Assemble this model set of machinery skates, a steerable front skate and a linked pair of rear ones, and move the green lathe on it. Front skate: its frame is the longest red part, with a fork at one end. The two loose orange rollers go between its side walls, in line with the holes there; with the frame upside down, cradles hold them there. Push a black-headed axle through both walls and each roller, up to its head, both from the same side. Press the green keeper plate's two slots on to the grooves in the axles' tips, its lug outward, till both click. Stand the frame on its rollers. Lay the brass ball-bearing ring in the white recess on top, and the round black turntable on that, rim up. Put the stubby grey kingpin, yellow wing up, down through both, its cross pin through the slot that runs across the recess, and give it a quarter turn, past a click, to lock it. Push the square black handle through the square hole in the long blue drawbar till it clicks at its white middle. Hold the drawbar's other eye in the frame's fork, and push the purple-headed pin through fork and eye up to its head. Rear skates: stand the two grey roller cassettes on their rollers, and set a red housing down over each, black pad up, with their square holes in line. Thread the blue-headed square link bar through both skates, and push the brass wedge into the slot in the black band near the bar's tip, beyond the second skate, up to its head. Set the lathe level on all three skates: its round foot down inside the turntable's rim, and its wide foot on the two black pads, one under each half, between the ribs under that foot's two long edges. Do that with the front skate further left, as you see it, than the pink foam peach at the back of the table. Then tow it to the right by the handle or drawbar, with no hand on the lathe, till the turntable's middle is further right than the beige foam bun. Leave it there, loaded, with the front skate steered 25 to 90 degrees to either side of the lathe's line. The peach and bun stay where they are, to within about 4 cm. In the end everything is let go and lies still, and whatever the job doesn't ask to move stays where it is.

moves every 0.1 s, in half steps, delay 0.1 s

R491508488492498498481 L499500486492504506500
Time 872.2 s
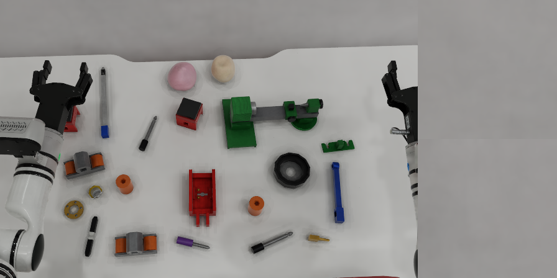C563 R587648359501489599600498499060e585615243 L436655364506506600600501494060e436613243

R481516473486496495481 L499500470484508509500
R472524455480492493488 L492498456479510513500
R464528446474488489500 L494500454477512513500
R470522453478490491500 L494498462481510511500
R470522453478490493500 L496500462481512513500
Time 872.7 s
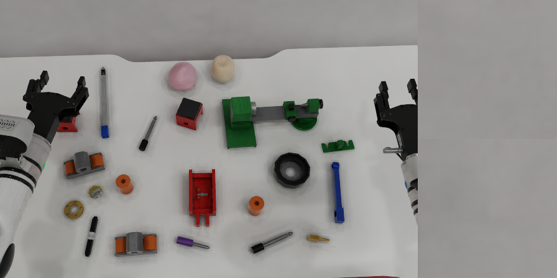C563 R581653351495504600599491506042e589616227 L436655356512522597599508486060e425611229

R464528446476486491500 L496500458479514513500
R468526451478488491500e524484453 L494498464481512511500
R468526451480486491500 L494500464483514511500
R460528446478484495500 L498500458481518511500
R468526451478486493500 L494500462483516511500
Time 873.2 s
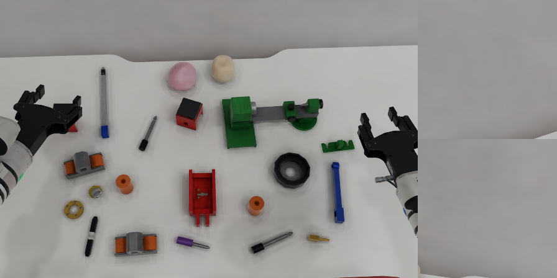C563 R571660337483526595597486521042e595612214 L436655346522540589595513471060e408599225

R468524451480484493500 L496496464483516511500
R464526446480480493500 L498498460482518509500
R468528449480482493500 L495496466486518509500
R466526450482482493500 L495496466486520509500
R462528446480478493500 L500496460484522507500
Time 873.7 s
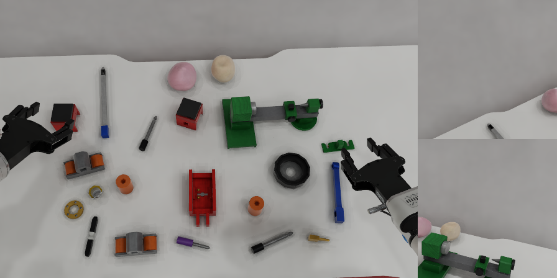C563 R563666326473541587592485536042e601607209 L435655337530553579589515457060e396582229

R466528448482480495500 L495494466488520507500
R466524450484480495500 L495494466488520507500
R460528446484476497500 L498496462486522507500
R464524450484478497500 L493494468488520507500
R466524450486478497500 L495494468488522505500
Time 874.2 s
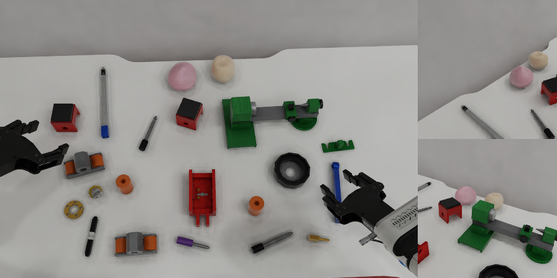C563 R554674312458556572582489556042e611601213 L435655326541565564578512439060e392561239

R460526446486476499500 L496496462488524503500
R466526450486476499500 L495496466490522504500
R470524459488478499500 L495496470492520502500
R473522467492482500500 L497496474492518502500
R475520471492484502500 L495498476492516502500
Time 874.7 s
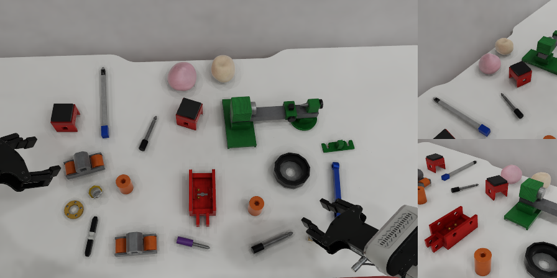C563 R546679301447562558571495570042e618596221 L434654318549571550567506426060e393552245

R481516477494488502500 L499498480494514502500e498504494
R487512483496490500500 L499498484496510500500e495510486
R491508488496494500500 L498500492500506500500
R492508498 L498500490498506500500
R492510502498498500500 L501498488496508500500
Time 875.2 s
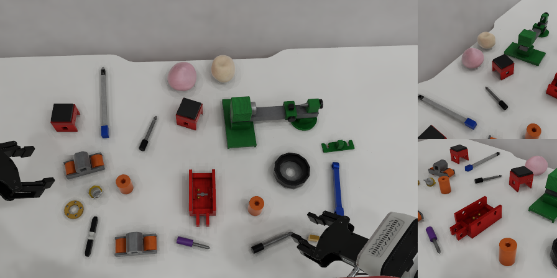C563 R541682297442564550565499576042e620594229 L434654314553573542560503420060e393552245

R488512501 L499500486496508500500
R488510503500498500500 L499500486496508500500e494514490
R488512503500496502500 L499500486496508500500e495516486
R490510502 L498500490498508500500
R496504502 L498502494
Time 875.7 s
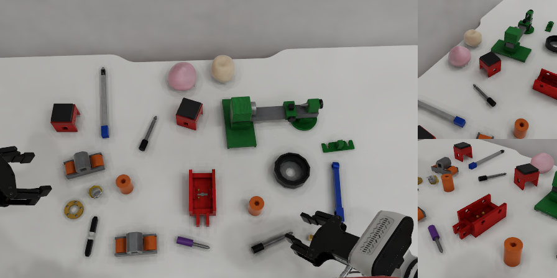C563 R539685297440564548563500578042e619595232 L434654310556575536554500416060e393553244

hold
hold
hold
R483508511498502500500
R469516523
R452522536500504500500
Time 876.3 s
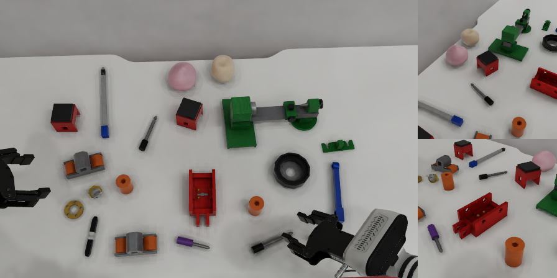C563 R537686299441565548563500578042e617597233 L434654310557575535553500415060e393554244

R452526538500506500500e448548504
R463518526
R473516521
R477518521
R477518521500502500500
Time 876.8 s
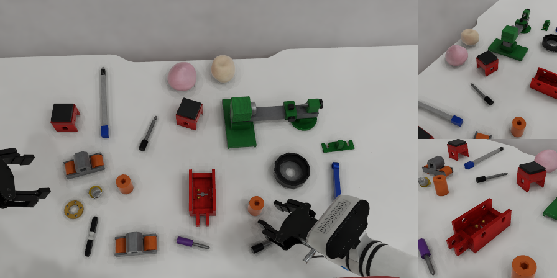C563 R527692306442565549565500576042e608606236 L434654310557575535553500415060e393554244

R485512513
R488510509
R489510512
R489508512
R492506506
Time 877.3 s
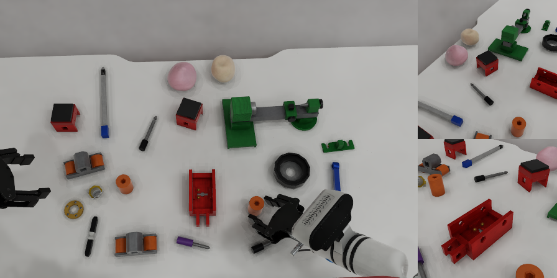C563 R524695309442565550566500575042e604608239 L434654310557575535553500415060e393554244

R492508506
R490510508
R490508508
R494504504500500500490
R498502502500500500490
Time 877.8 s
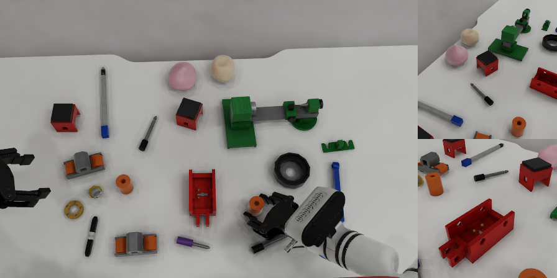C563 R522697310442565550566500575041e601609241 L434654310557575535553500415060e393554244

R498500500500500500462
R498500500500500500467
R498500500500500500474
R500500500500500500474
R500500500500500500474
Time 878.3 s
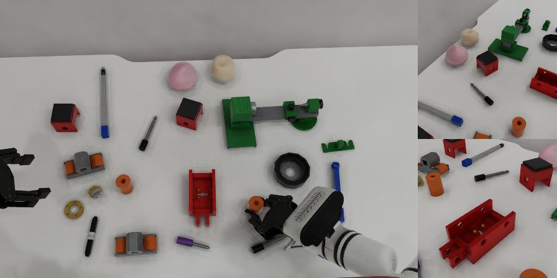C563 R522697311442565550566500575028e601609241 L434654310557575535553500415060e393554244

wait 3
R500484500
R500468500
R498464504492508506490
R496472504483516513490
R492478506477520517490
R492482504473522517490
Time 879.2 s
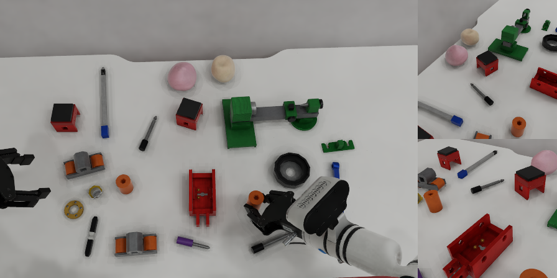C563 R521690311442565549571510570028e602609238 L434654310557575535553500415060e393554244

R490480506471522519490
R486480505473522519490
R486482507473522517490
R484482507473524519490
R484482505473524519490
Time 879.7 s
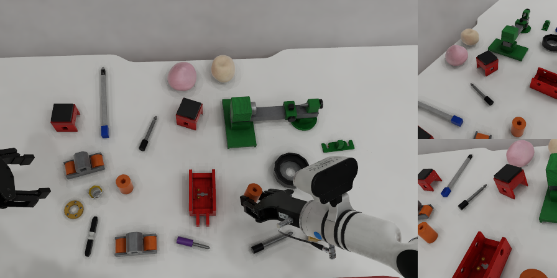C563 R519686312441568544579537548028e600611238 L434654310557575535553500415060e393554244

R486482505471524517490
R484484507471522517490
R482484509473522517490
R480486507473524517490
R480488507473524515490
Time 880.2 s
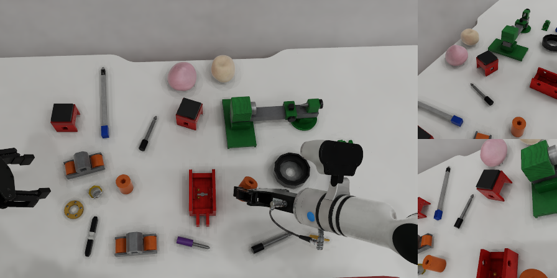C563 R515683314440570539579558518028e595613239 L434654310557575535553500415060e393554244

R480488509473522515490e485502521
R479488511473522515490e491498528
R482492509473522513490
R480494509473522513490
R478496509471524513490
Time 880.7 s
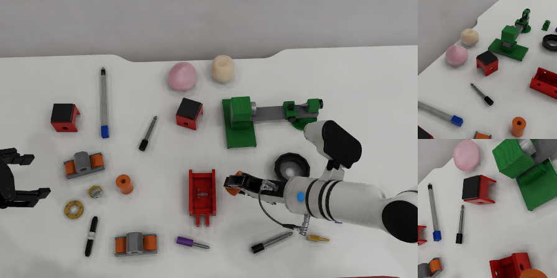C563 R511681316439571535571569485028e591614243 L434654310557575535553500415060e393554244

R480498509471524513490
R478498509473522513490e495492532
R478498509471524513490e498490536
R481500511473522511490
R482500509473524511490
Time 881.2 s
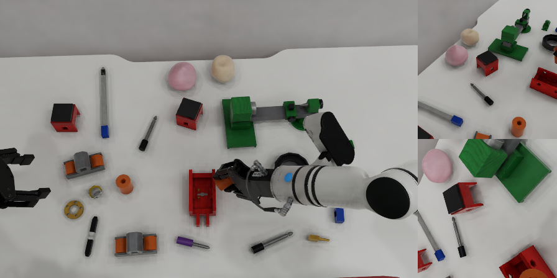C563 R506680318438572530556568452028e587613249 L434654310557575535553500415060e393554244

R478498509471524513490
R478498509471524511490e493488534
R480498509471524511490e496484538
R482500509474522509490
R482500509472524509490
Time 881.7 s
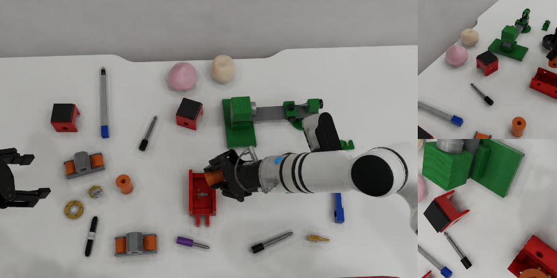C563 R501681320437574525533555423028e582611256 L434654310557575535553500415060e393554244

R478498509471524511490
R476500509471524511490e489484534
R478502509470524509490e490482536
R486508509472524507490
R488510507474524507490
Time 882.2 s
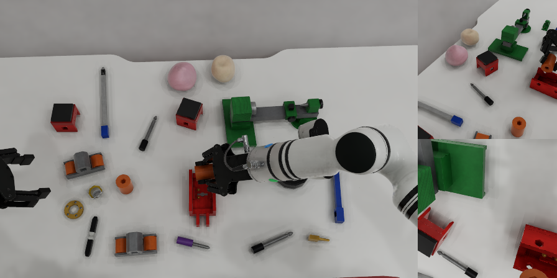C563 R496681322436574520512536407028e579609262 L434654310557575535553500415060e393554244

R488506501482514505490
R492506502494504502490e503488516
R498510500498502502490e507490514
R504516502
R502516502
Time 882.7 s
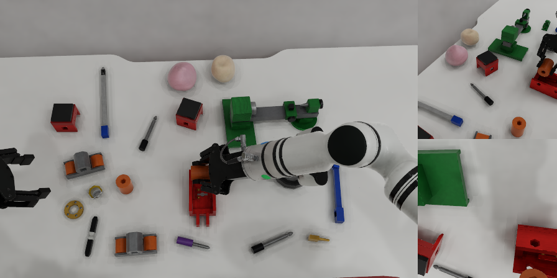C563 R495684323435574518503526403028e577607266 L434654310557575535553500415060e393554244

R498510502498502500490
R496502502
R496498502
R496498500
hold
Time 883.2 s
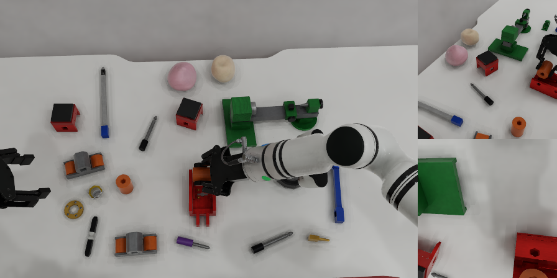C563 R495686323436574518502525403028e576607266 L434654310557575535553500415060e393554244

Re506494506
Re506494506
R504500502
hold
hold
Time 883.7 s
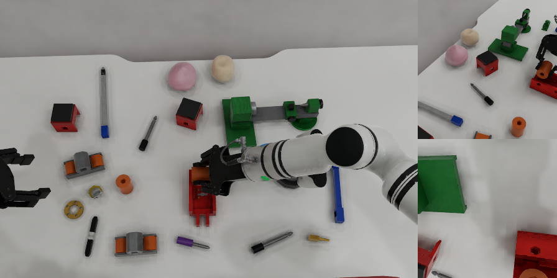C563 R495685323435574518502525403028e576606267 L434654310557575535553500415060e393554244

R502508500503500486490
R504514500503500470490
R496508500507494480490
R496506498504494494490
R500508498e504490510
R496506498e503488514
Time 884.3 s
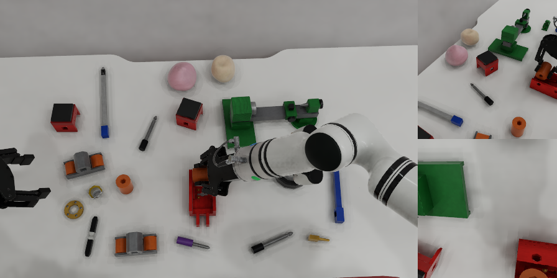C563 R495688323445581519505526404028e575605269 L434654310557575535553500415060e393554244

R498502502
R498502500500500504490
R498502500500500510490
R500504500499502514490
R500504500497504514490
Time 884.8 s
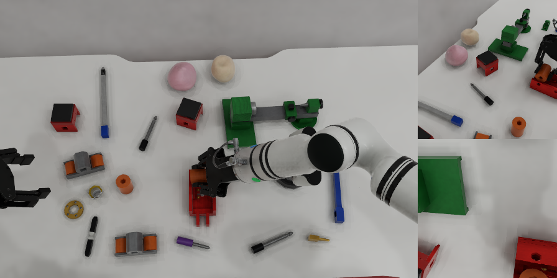C563 R494688323442579519506527404028e575604270 L434654310557575535553500415060e393554244

R500506500497504516490e508504492
R500510500498502510490
R508518500
R504516500
R500514500
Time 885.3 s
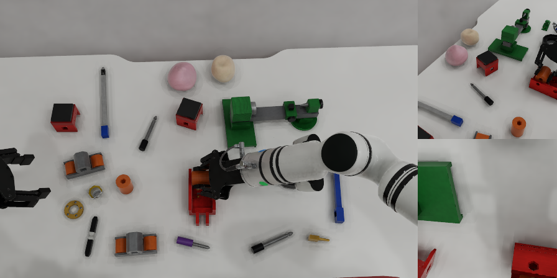C563 R495690322436574519503527404028e576605269 L434654310557575535553500415060e393554244

R498514502
R498514502
R498508502
hold
hold
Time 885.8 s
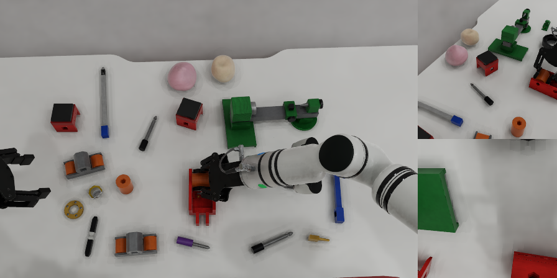C563 R495693323436574519503526404028e573606268 L434654310557575535553500415060e393554244

hold
R500500500500502500514
R500500500500500500506
hold
hold
hold
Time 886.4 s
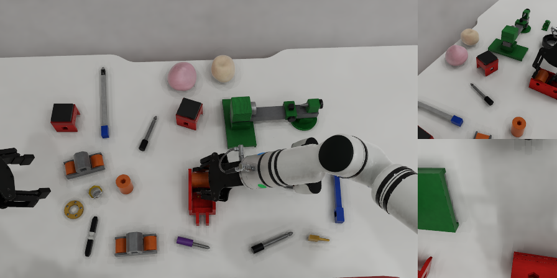C563 R494693323436574519503526404034e573606268 L434654310557575535553500415060e393554244

hold
hold
R508492496
R514484495
R522476493
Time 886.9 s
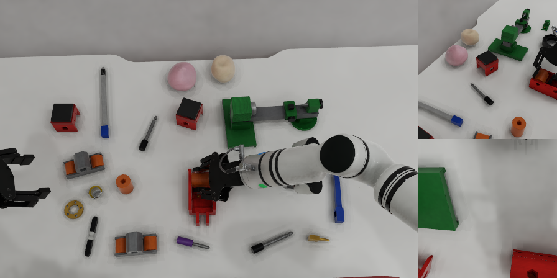C563 R495692322436574519502526403034e575605268 L434654310557575535553500415060e393554244

R526470491
R527458487
R527448485
R521444485
R521446485
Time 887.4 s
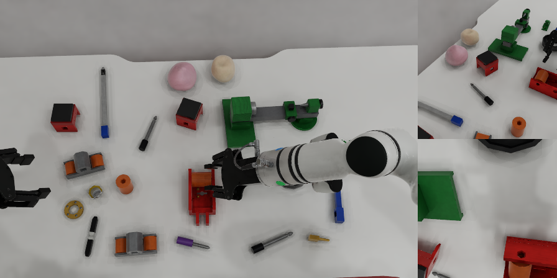C563 R501682320436574519502526403034e587604267 L434654310557575535553500415060e393554244

R513468489e534482503
R506490496e516488505
hold
hold
hold
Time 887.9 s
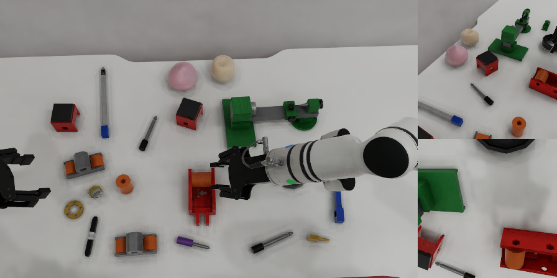C563 R503676318436574519503526404034e593601267 L434654310557575535553500415060e393554244

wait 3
R512496501510492498500 L506512494504492498480
R524492501518482495500 L513524489506486498480
R536492500522476493500 L523544475508474494487
R538490500524474491500 L529552475512468491500
R540492500524474491500 L532562465511464488500
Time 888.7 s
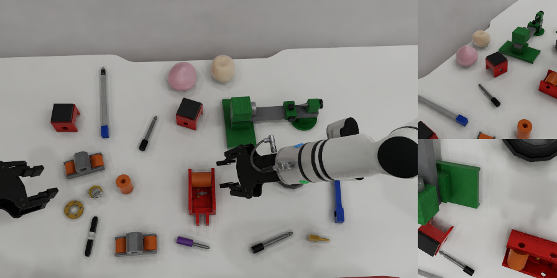C563 R508674318436574520520541411034e598599266 L438661307552570549565505424041e392562233

R538490500524474493500 L531562467511464486500
R540490500522474493500 L533560467513466483500
R540490500524474491500 L531560469513466483500
R540488502524474491500 L529562475513466483500
R538488500524474491500 L533562479515468481500
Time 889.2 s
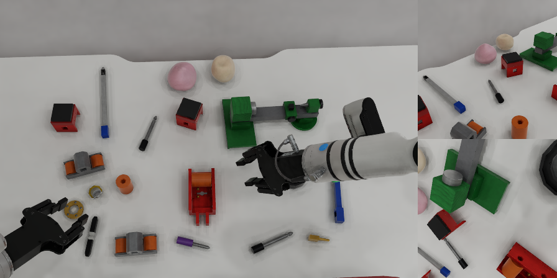C563 R518671318436574521545557431034e605595264 L445676301543556571584505445041e400587211

R540488502522476493500 L528546495511478484500
R540490500522474493500 L522532511504488490500
R540490502524474491500 L507510516
R538488500524474491500 L504504508
R538488500522474491500
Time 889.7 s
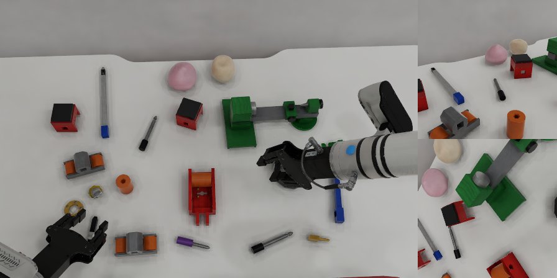C563 R526669319437574522562565456034e611592261 L450683301539550577589501454041e412600204

R540490500522476491500
R540488502524474491500
R540488500524474491500
R540488502522476491500
R540490500522474491500
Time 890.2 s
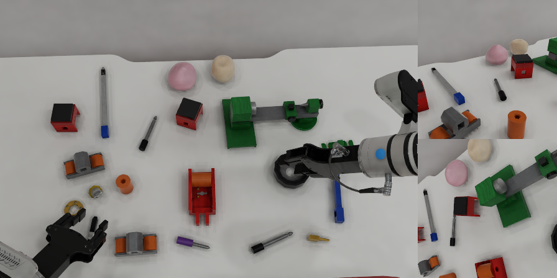C563 R536665319437575523574566489034e616589257 L450683301539550577589501454041e413600204

R538490500522474491500
R540490500522476491500
R540490500524474491500
R540488502524474491500
R542490502522476491500
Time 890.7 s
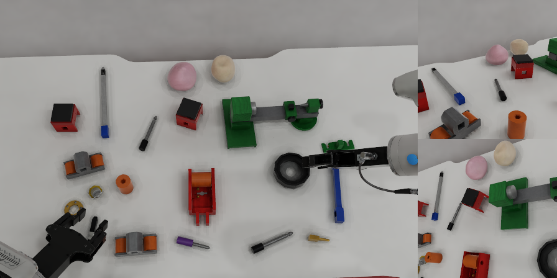C563 R545662319438574524578558524034e619587253 L450683301539550577589501454041e413600204

R542490502522476491500
R540490500522474491500
R540488500522474491500
R540490500522476491500
R542490500522476491500
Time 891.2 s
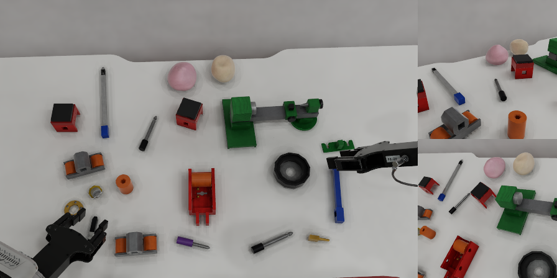C563 R554659320438574525572542554034e622585250 L450683301539550577589501454041e413600204

R540490500522474491500
R540488502523474489500
R540490500523476489500
R540490500522476491500
R526494499512486495500
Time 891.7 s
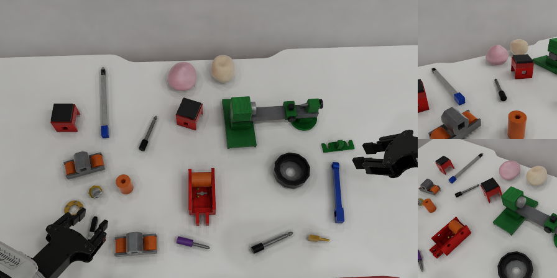C563 R563657320438574526559521578034e624584247 L450683301539550577589501454041e413600204

R522494501510490496500
R522494499512484495500
R524494499512486495500
R516494501508492496500
R514496501506494496500
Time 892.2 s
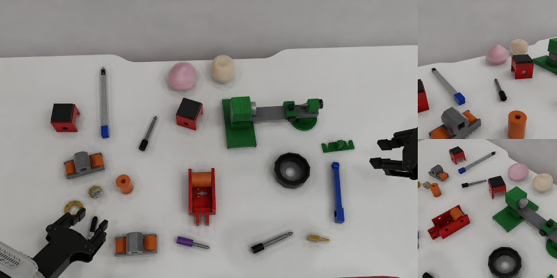C563 R569655320439574527548509587034e624583246 L450683301539550577589501454041e413600204

R516498499508490496500
R518496499508490496500
R516496499508492496500
R512496499506494496500
R506500498
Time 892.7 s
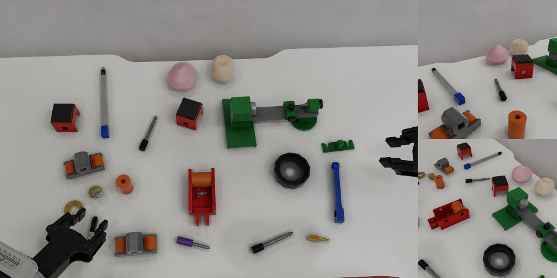C563 R572654320439574527542501591034e625583245 L450683301539550577589501454041e413600204

hold
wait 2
L505506512
L513510527
L522516543
L526522553
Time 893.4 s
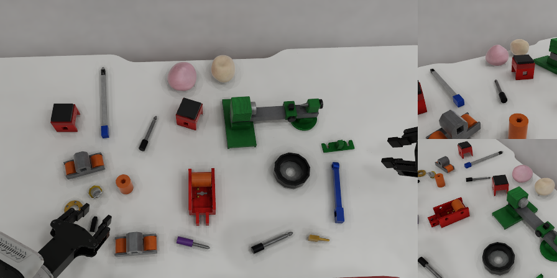C563 R573654320439575527541500591034e625583245 L452685306539550577589501454041e414603208

L526524553
L524522547500502500500
L515514529
L513512525
L511514523
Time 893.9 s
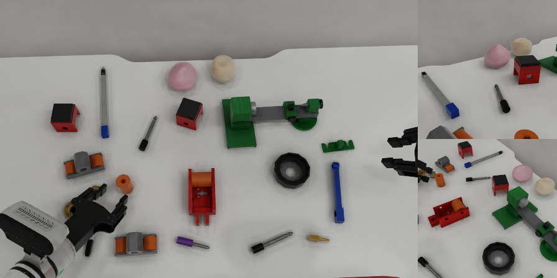C563 R573654320439575527541500591034e625583245 L456690316540550577589501453041e418607218

L513512523
L507506514
L506506510
L506508510
L507508512
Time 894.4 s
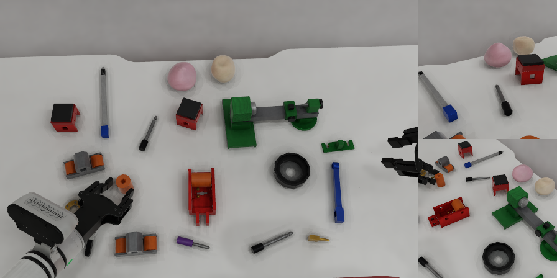C563 R573654320439575527541500591034e625583245 L459692320540550577589501454041e420609222

L507506512
L505506512
L504504508
L502502504500500500490
L502502502500500500490
